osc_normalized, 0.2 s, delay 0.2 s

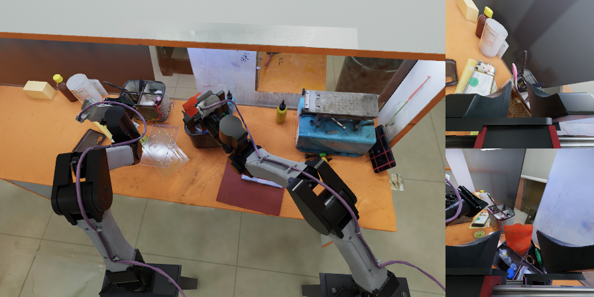R 487 171 194, 75 65 15, 64 -76 11, 87. L 536 452 140, 80 60 -7, 49 -59 64, 36. Camera -2 4 854, 45 10 -89, 6 -99 -8

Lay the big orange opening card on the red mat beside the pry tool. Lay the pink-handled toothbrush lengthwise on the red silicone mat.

[0.022, 0.019, 0.013, 0.000, 0.000, 0.000, -1.00, 0.026, 0.019, -0.001, 0.000, 0.000, 0.000, 0.16]
